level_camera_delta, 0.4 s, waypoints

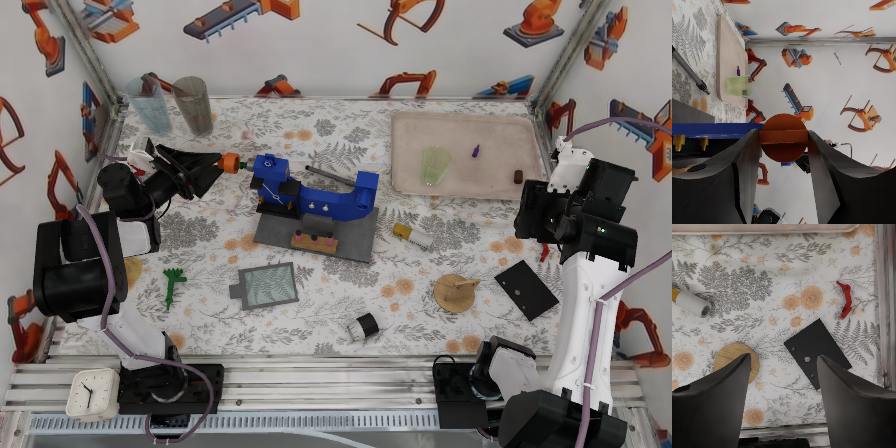R 376 723 416, 5 71 70, 100 -1 -7, 54. L -228 756 565, 64 0 77, -1 -100 1, 37. Camera 954, 2 87 49, 100 -2 0

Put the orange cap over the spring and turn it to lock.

R499500501500500501501 L505497503501500500463
